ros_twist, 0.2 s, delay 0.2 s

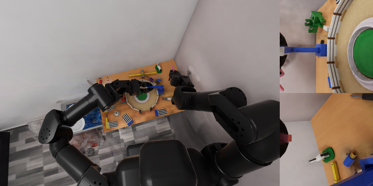R 514 -206 156, 77 -8 -63, 21 97 14, 12. L 436 -47 153, 6 -86 -50, 100 7 0, 12. Camera 163 52 908, 31 -4 -95, -15 -99 -1

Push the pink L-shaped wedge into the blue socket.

right_twist: {linear: {x: 0.000, y: 0.000, z: 0.000}, angular: {x: 0.00, y: 0.00, z: 0.00}}
right_gripper: {position: 0.000}
left_twist: {linear: {x: -0.002, y: 0.003, z: -0.010}, angular: {x: 0.00, y: 0.00, z: 0.00}}
left_gripper: {position: 0.000}
